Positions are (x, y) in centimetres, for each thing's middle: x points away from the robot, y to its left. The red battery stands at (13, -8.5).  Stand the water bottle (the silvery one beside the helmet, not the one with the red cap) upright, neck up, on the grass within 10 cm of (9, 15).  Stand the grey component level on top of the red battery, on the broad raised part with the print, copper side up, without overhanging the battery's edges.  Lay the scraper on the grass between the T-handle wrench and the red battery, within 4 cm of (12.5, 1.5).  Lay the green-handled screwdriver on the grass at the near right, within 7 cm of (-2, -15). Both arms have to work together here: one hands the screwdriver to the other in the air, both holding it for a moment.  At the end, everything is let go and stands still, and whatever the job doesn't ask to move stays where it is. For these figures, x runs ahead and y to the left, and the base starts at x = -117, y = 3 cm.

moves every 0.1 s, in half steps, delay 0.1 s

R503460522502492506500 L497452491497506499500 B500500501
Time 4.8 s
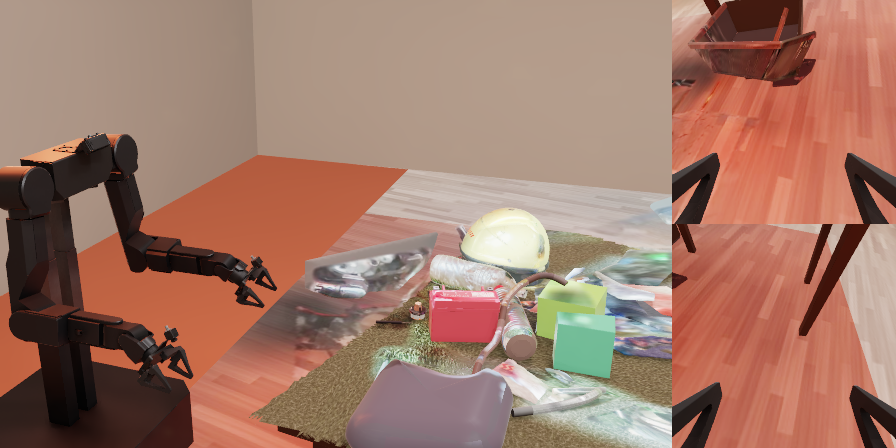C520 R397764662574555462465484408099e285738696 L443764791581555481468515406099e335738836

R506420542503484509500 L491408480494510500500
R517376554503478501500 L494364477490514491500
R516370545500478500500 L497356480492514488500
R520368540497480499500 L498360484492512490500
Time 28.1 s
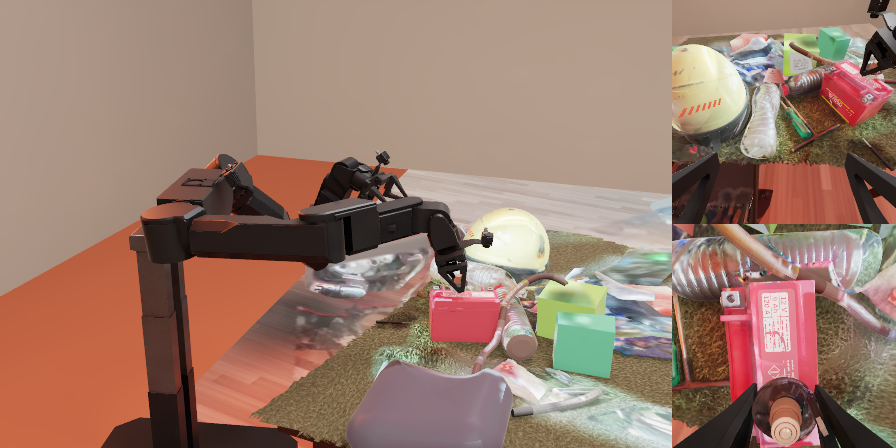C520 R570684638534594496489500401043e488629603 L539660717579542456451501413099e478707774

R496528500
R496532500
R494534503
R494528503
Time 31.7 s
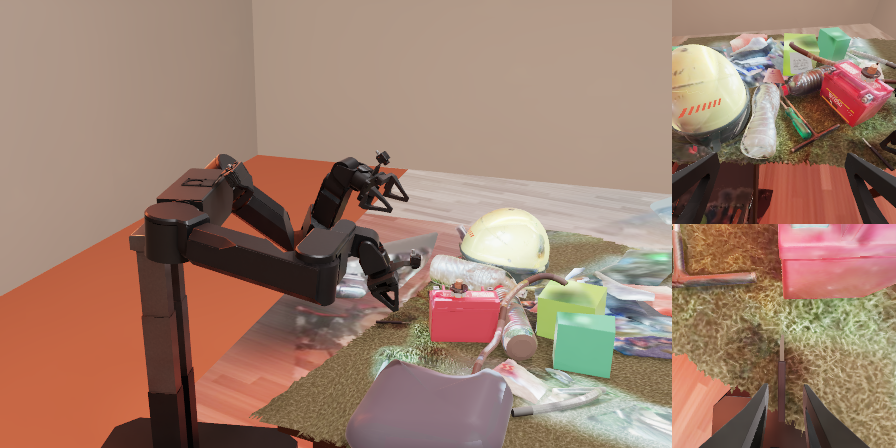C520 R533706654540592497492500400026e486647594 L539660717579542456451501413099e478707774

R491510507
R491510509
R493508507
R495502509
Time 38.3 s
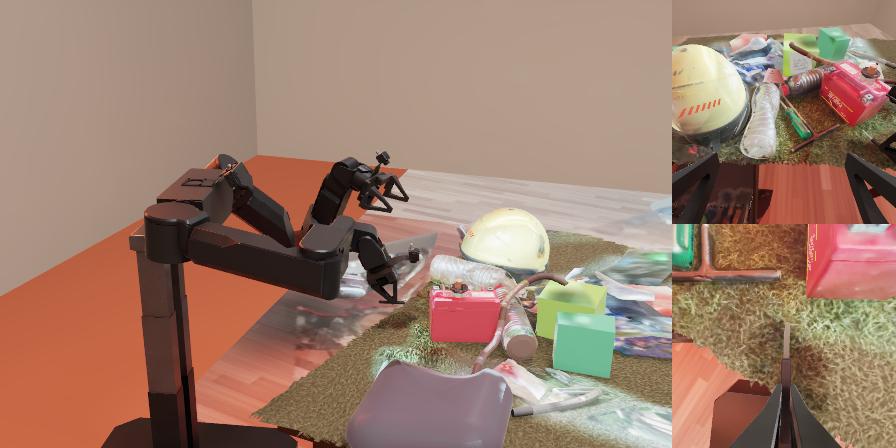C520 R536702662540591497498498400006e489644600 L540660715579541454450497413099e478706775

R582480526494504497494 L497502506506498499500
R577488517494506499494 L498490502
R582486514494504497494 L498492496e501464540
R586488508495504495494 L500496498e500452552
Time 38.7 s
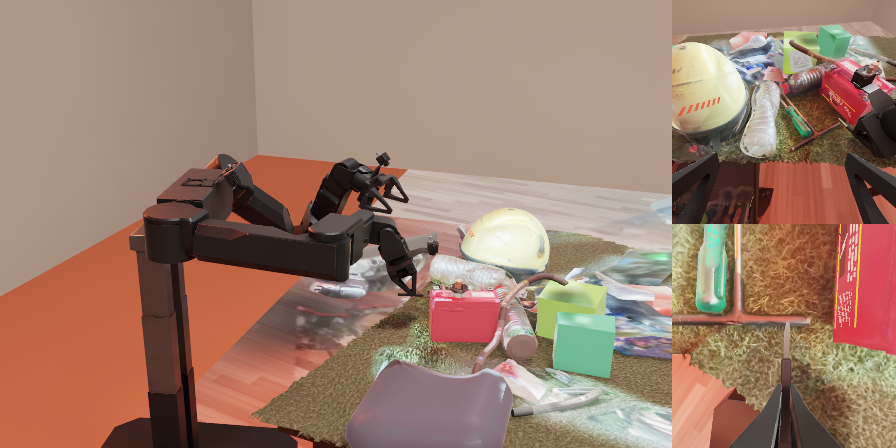C520 R548702669539592496500495400006e493641611 L540659716579540454451497413099e478702780

R587488501495506495494 L497504504508500501500
R585496500496506497494
R587500499493506495494 Le498462536
R578504496496506497494 Le497452545
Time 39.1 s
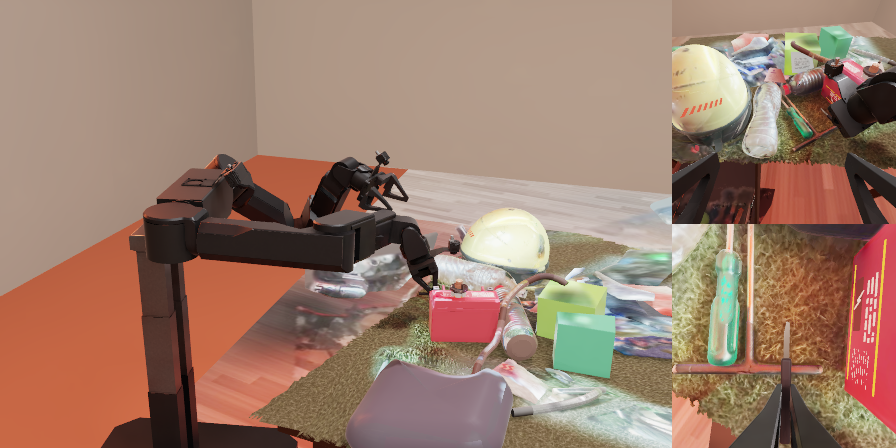C520 R563703671540591494501493400006e495642621 L539660715579541454450498413099e478698785

R569520485498506496494e507528541 L501504508506498499500
R566540476498506498494e506542535
R552558478500508504494 Le496466531
R532544484498508500494 Le496458535
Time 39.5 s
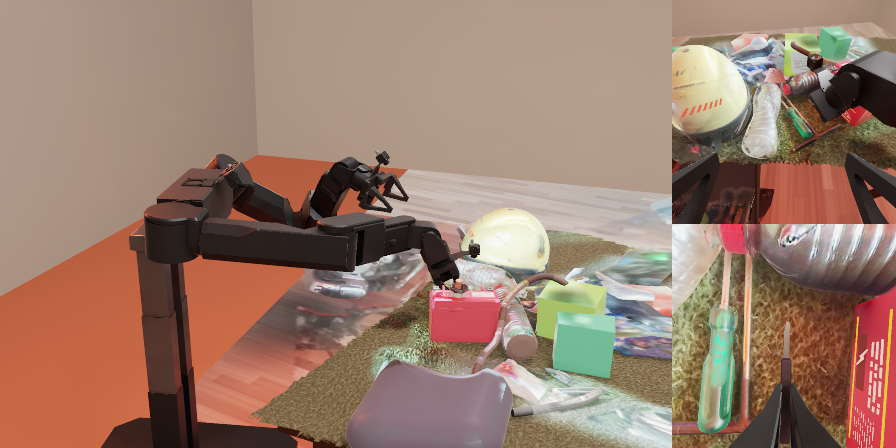C520 R574710670540591493501492400006e496645628 L539660715579541454451498413099e477693789

R517524490500506498494 L499502506
R507518493 L500496500
R504520498
R504512500 Le498472520
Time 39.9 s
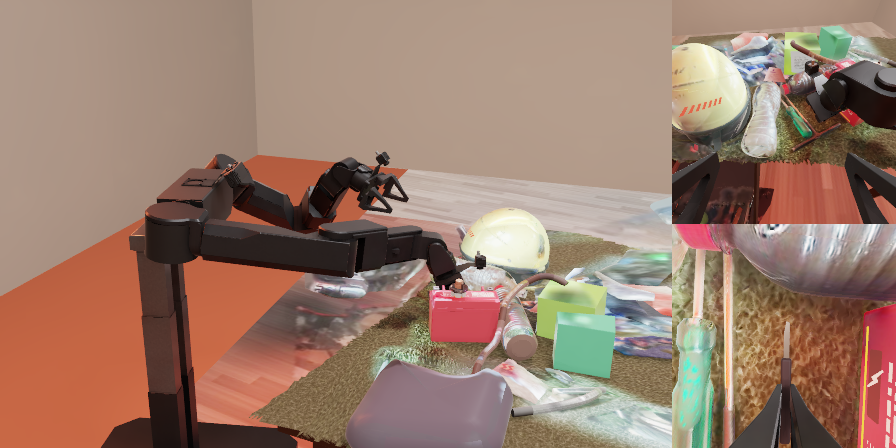C520 R576714669540591492499492400006e497649631 L539660716579542456451500413099e477689792

R504504501 Le498474518
R504498501500502498514 L499502506
R504498501500500498514
R502498504500500498512
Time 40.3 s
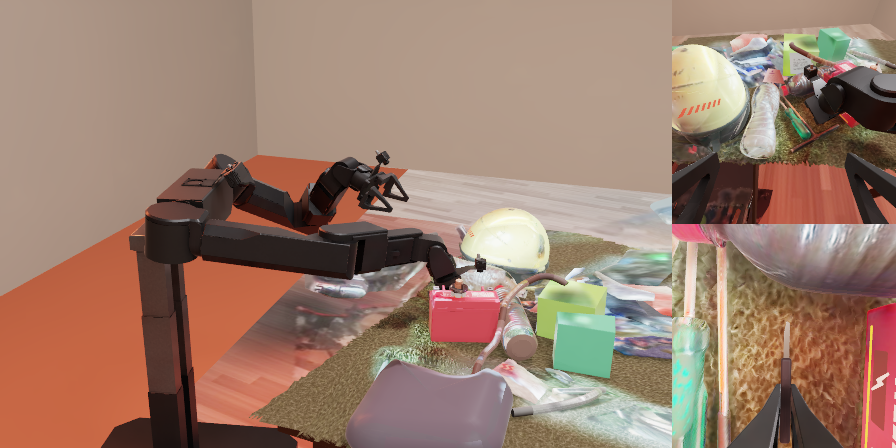C520 R576714668541591492498492400017e497650631 L539660716579542456451500413099e477687793

hold
hold
hold
hold
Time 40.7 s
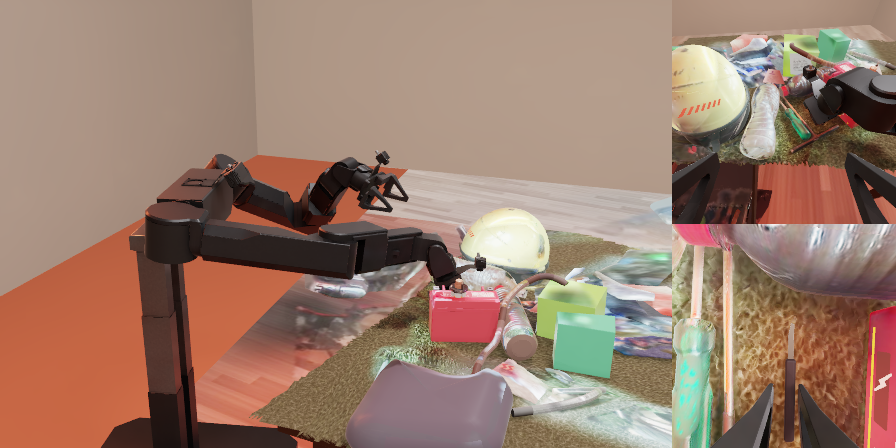C520 R576714669541591492499492400019e497650631 L539660716580541456451500413099e477687794

R490472499502500500500
R478444501506498499500
R472422505510492497500
R487422496507494495500 Le498478514
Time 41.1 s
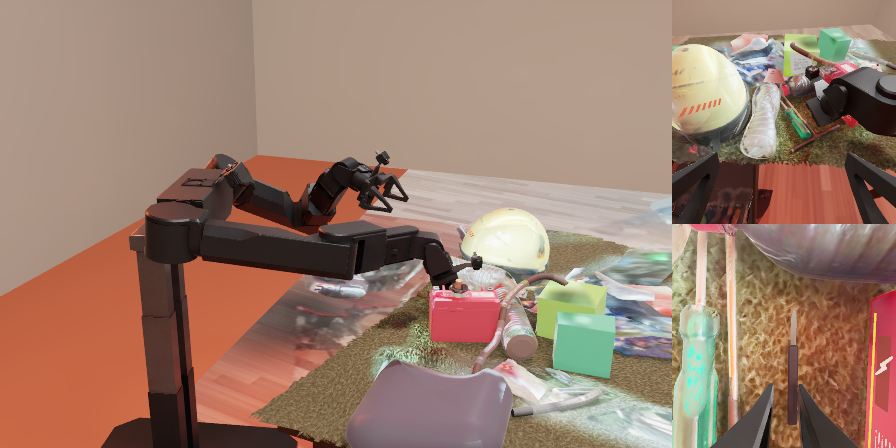C520 R572710670540591495499495400019e496648628 L539660716580542456451500413099e477686794

R487422494507496495500 L509510491503498510493e514468502
R476426501508496497500e490472455 L518518484510492515493
R472412501509494495500e488468449 L527522473504490518495
R486428498507494495500 L523524471500496516500
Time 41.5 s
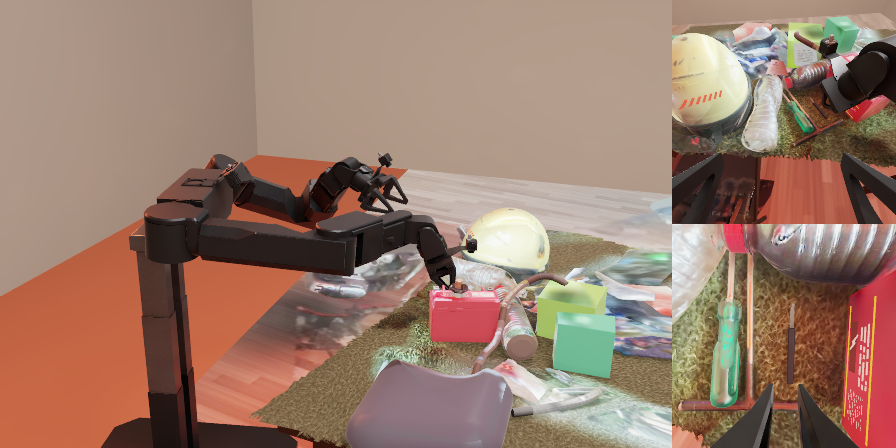C520 R568698670541591500500500400019e495643620 L540663714577550460455499411092e481681793

R483426496507494495500 L523522475502494516491e532460484
R477422495508496497500 L528524479504490520491e538444483
R471410497509494495500 L529526472509490521500
R483424496507496493500 L526522485504490518500
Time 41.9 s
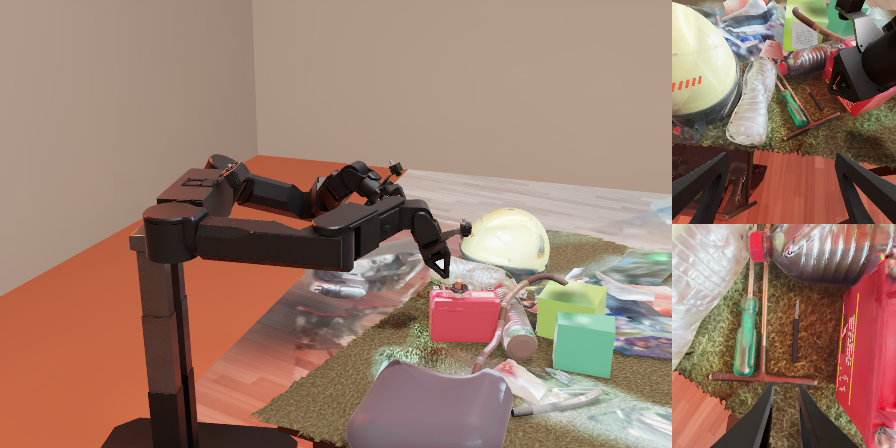C520 R564687671542590506503505400019e494639614 L544668710572561466460497409083e487675789

R479430491511494495500 L526528469504492520492e534462468
R472428485518492496500 L530534466505488526492e542446461
R477428481515494494500 L531526470508492519495
R481432472521492491510 L532534464507490525492
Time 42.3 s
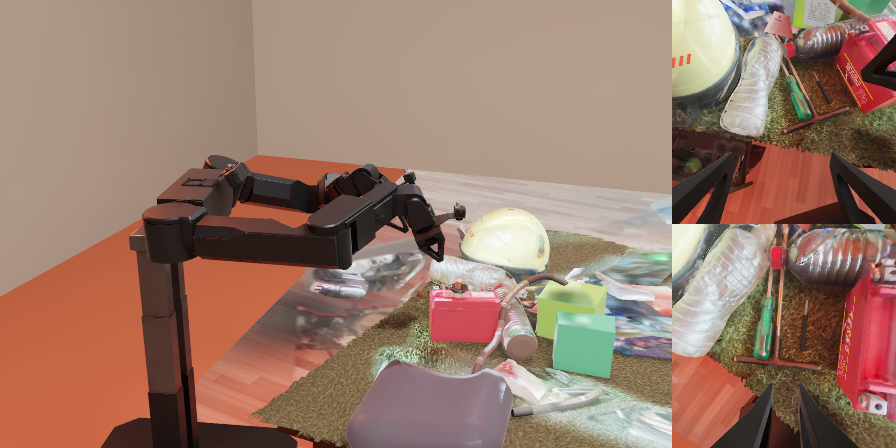C520 R561676670544589516506514401019e491636606 L548672705565570472465496406075e493668782

R477442473531486490511 L535546459508484533492
R475446457537486492513e462546404 L544546450510484535487e548444426
R474464451536486496508e461560410 L545544452510484535491e544438426
R473468459536484496511 L550540466514480531487
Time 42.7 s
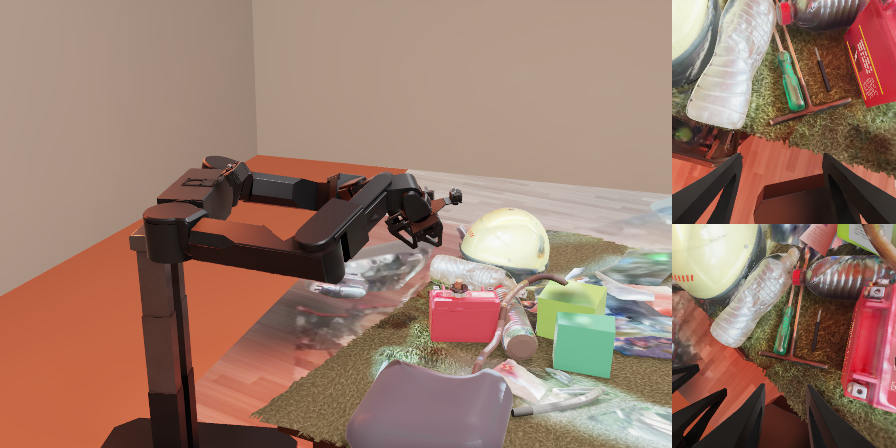C520 R558665664546579540517536408034e485641592 L552683697547587483474495404058e501661770

R471458463537484494508 L546548460510480533492
R475452459535488492512 L544560463510482533491
R477464460530490494509 L545554474509482527495e521468423
R480474470522492495505 L539540485509484521500e515468438
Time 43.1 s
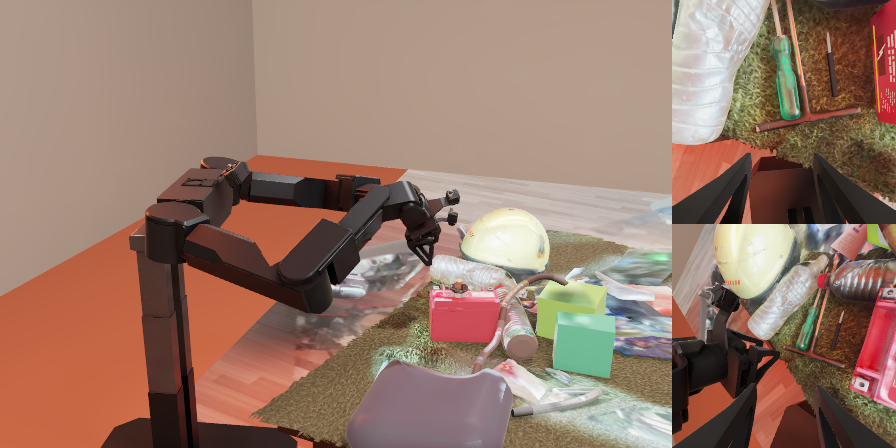C520 R553658659543565563528557422048e479650581 L559693689526596491484495401045e506655756

R483478478516494496508 L537530493510486513500
R486480482514494496508 L529526490505488511500
R488484481512496497505 L521528491503490512500
R490490481508498497500 L517526492501492510500e504474465
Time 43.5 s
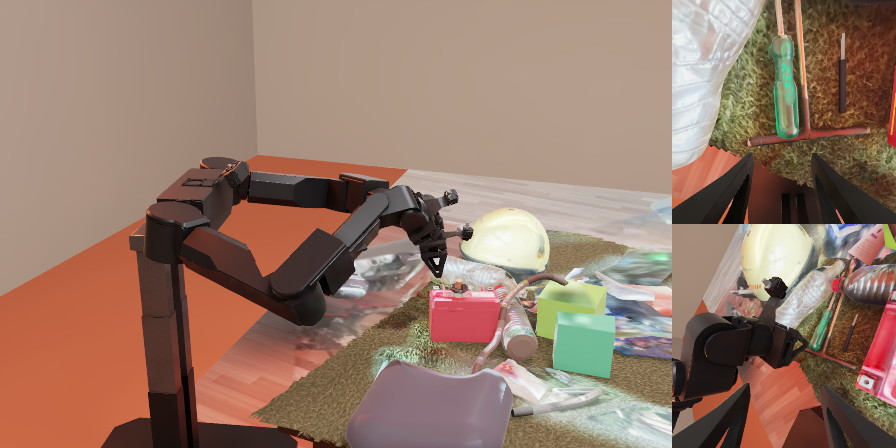C520 R552654656542557571532564430055e475654577 L564698687519598497490499401045e508652748

R488492483506498497500 L513522494501494508500e504468469
R488490487506496497500 L523506503508494501500
R489490489506496497500 L518504496502494504500
R490492487506498499500 L513510490502494504500
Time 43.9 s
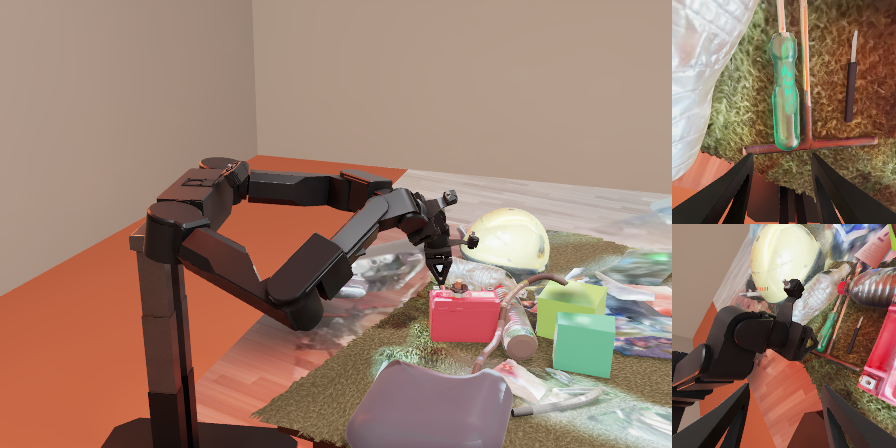C520 R551653655541553574534566433055e474656575 L566702687514599498492499400045e509649743

R490492485 L509514493503496506500e502474468
R492492485504500500500 L509512493500496504500e501468472
R493494489e493508493 L519496506507496495500
R493498491 L510492501
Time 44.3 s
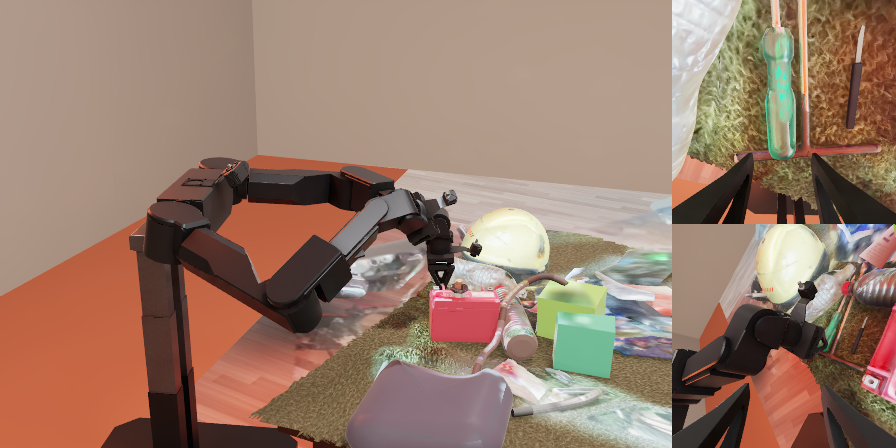C520 R550652654541550576535568436055e473657575 L566704686511599499493500400045e509646740

R495500493 L503496496
R494496497 L503498494
R494496497 L503498494
R493496495 L503498494
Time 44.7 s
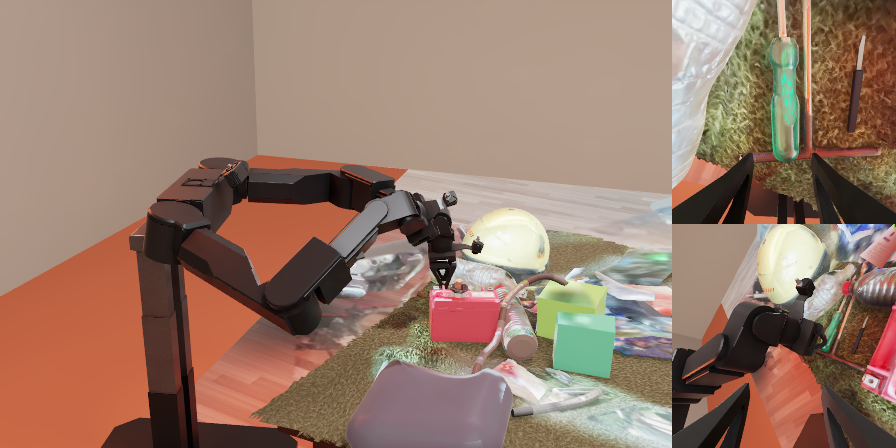C520 R550652654541550576535569436055e473658575 L567704686511599500493501400045e509645739

R497496494 L501498496
R500498496
hold
hold
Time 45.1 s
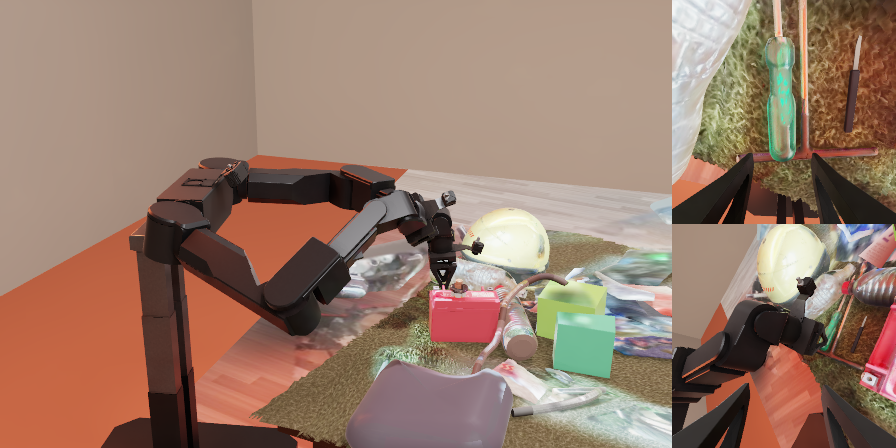C520 R550652653541551576535568436055e473658574 L567704686511599500494500400045e509645738

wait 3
L504512500
L506520499
L502528500
L500532500
L498530500e501496492
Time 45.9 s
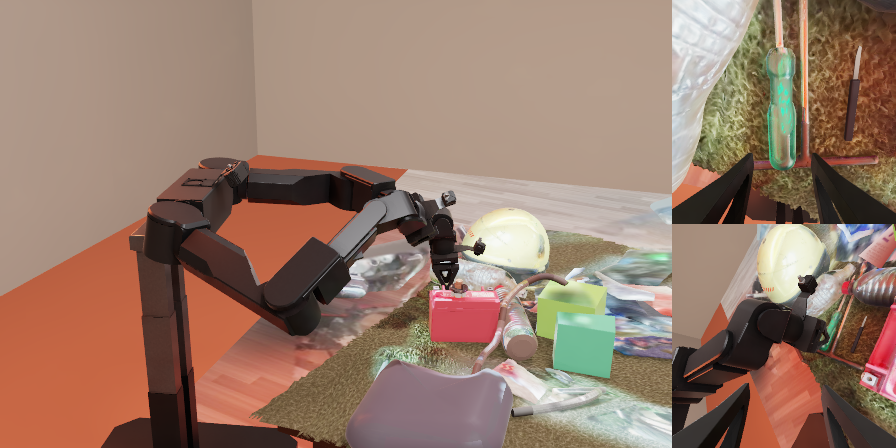C520 R550652653541551576535568436055e473658574 L568706685512599500494501400045e509646737

L499524506e500488498
L506510519506502497500
L506504517
L504506516500502498500
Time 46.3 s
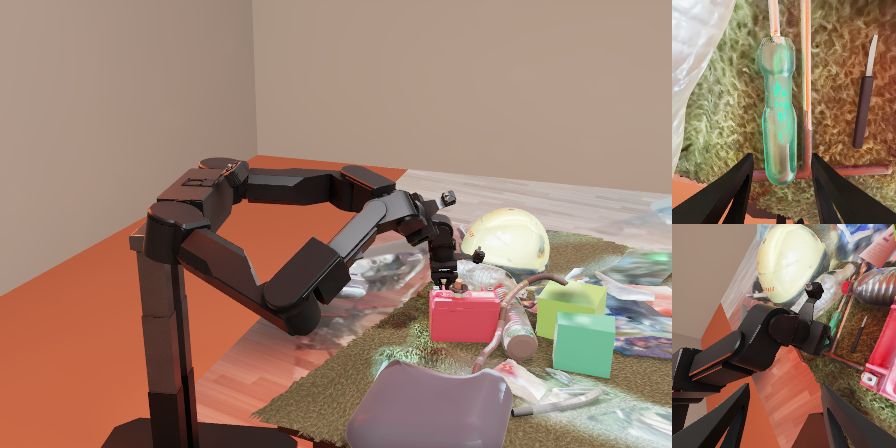C520 R550652653541551576535568436055e473658574 L568710685511599499493500400045e509646736

L502506514
L500506516e499494512
L499504510
L499502510
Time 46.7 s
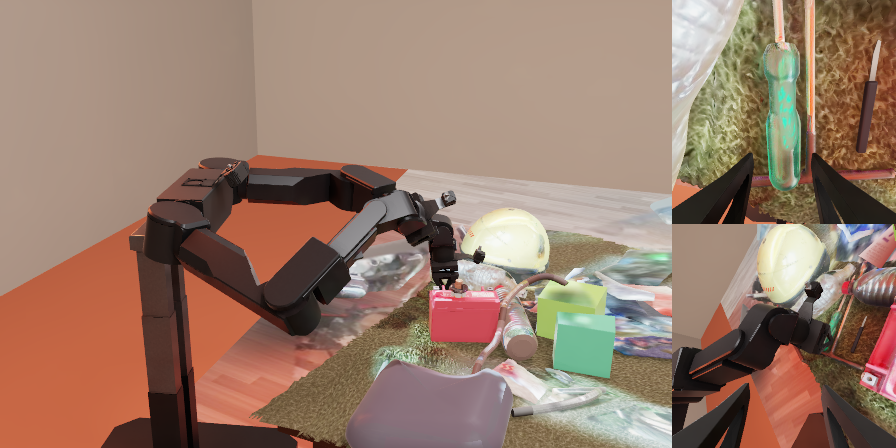C520 R550652653541551576535568436055e473658574 L568711686511599499493500400045e509645737

L501498508
L501498508
L499500506
hold
